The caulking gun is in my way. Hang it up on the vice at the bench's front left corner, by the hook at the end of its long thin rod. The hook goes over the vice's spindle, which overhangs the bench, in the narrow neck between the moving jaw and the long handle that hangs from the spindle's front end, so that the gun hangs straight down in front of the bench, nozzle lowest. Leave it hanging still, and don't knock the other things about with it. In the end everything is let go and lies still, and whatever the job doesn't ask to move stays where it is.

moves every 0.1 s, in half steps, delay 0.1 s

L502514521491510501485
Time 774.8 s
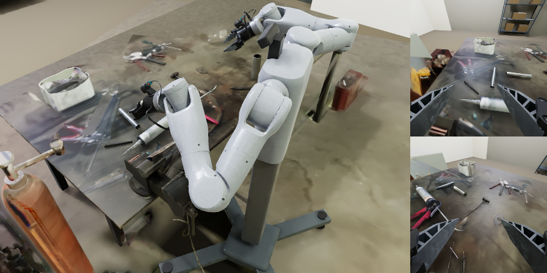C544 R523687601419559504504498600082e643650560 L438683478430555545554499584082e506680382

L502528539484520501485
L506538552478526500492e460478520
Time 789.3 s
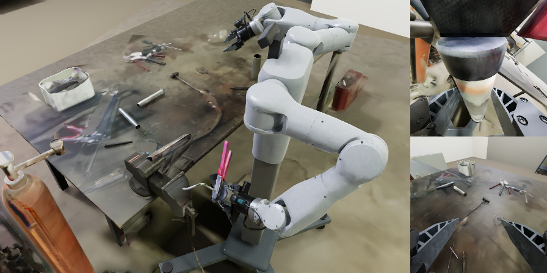C544 R523687601419559504504498600082e643650560 L515738421430539559535446577048e602647386

L497538492493488500490e499520503
L495552489488486501490
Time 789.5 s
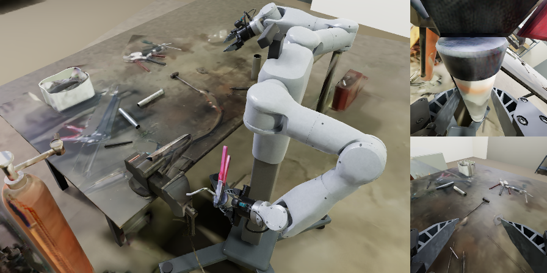C544 R523687601419559504504498600082e643650560 L515742419428541555532449580048e602649387

L494564487488482501490
L494538494494488502490
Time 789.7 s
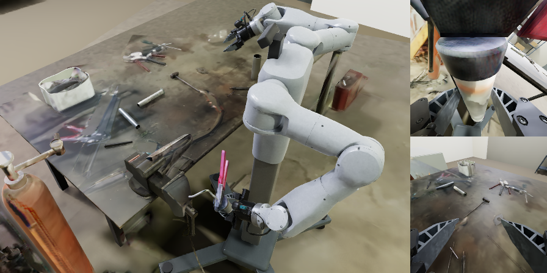C544 R523687601419559504504498600082e643650560 L515750417425545548526453584048e603653389

L491538497493488500490
L487554492488486501490
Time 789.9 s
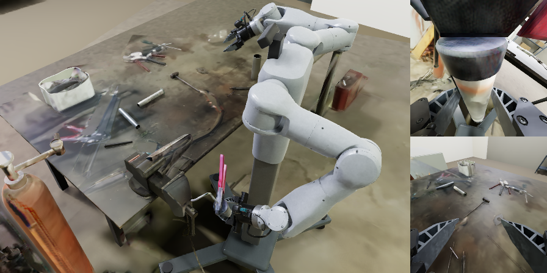C544 R523687601419559504504498600082e643650560 L514754416423547544522456587048e603657390

L487564494488484501490
L487538499491488501490
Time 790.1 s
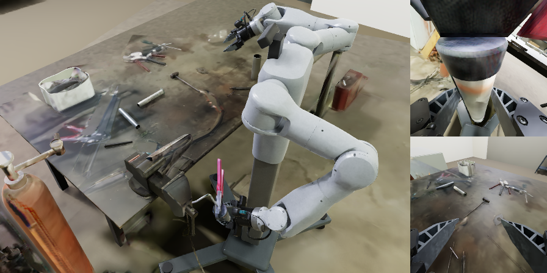C544 R523687601419559504504498600082e643650560 L514762415421550537517461590048e603661393

L484538498491490501490
L479552495488488501490e489544512
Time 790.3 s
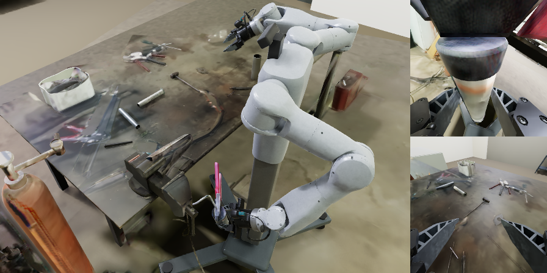C544 R523687601419559504504498600082e643650560 L513766414421552532514464592048e603665394

L479562497488484501490
L483538504494490502490
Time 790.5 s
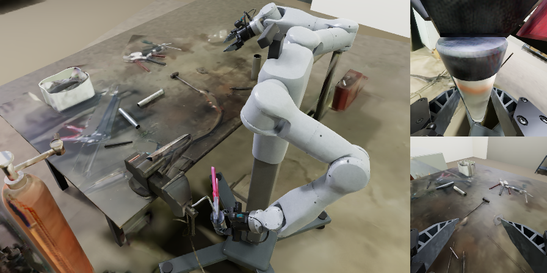C544 R523687601419559504504498600082e643650560 L511773413419554525509469595048e602670396

L481538503493490500490
L475552495486488500490
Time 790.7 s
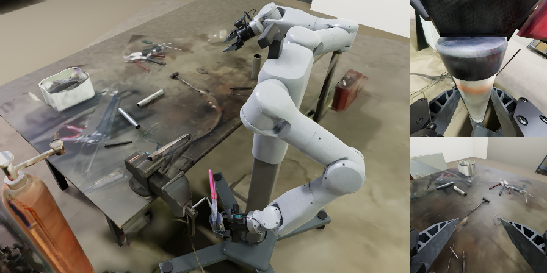C544 R523687601419559504504498600082e643650560 L510778412419555520505472596048e601674398

L474560501486486500490
L479534504493490500490
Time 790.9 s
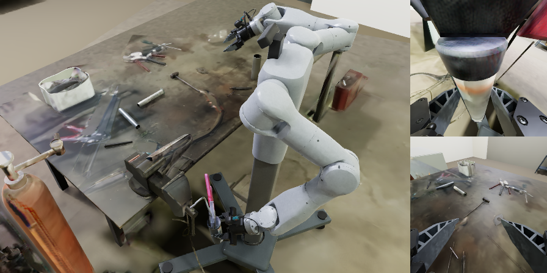C544 R523687601419559504504498600082e643650560 L508785412419557513500478598048e599679401

L479528504494492499490
L480534499490490499490
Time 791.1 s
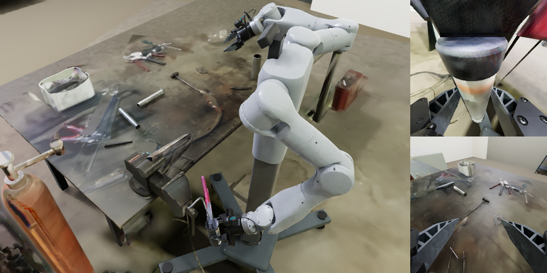C544 R523687601419559504504498600082e643650560 L506788411419558509497481598048e598682403

L481532503493490500490
L482524505496494501490
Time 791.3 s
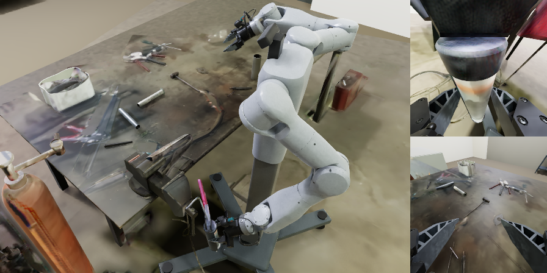C544 R523687601419559504504498600082e643650560 L505792412420559504494484599048e596685405

L488512503
L489510502497496502490
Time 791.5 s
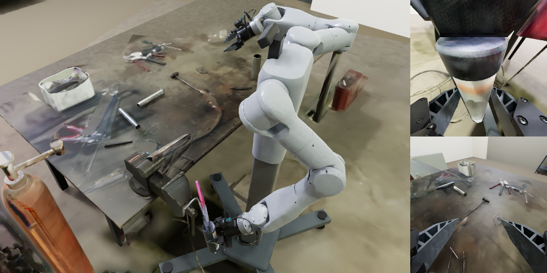C544 R523687601419559504504498600082e643650560 L503794412420560503493486599048e595687406

L491510501497496502490
L489508502497496502490
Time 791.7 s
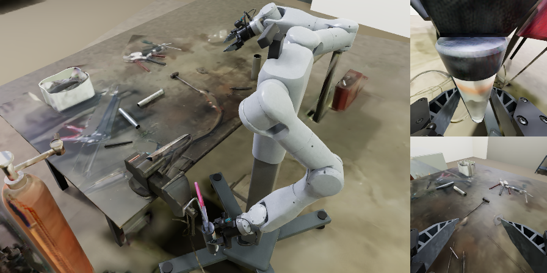C544 R523687601419559504504498600082e643650560 L503796411420560501491487599048e594689407

L489506502
L489504502498498501490
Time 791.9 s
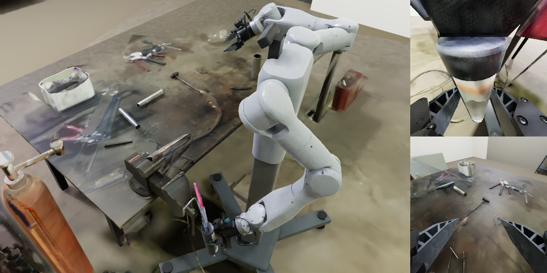C544 R523687601419559504504498600082e643650560 L502798411420560499490489599048e593690408

L491504501498496501490
L491506501497496502490
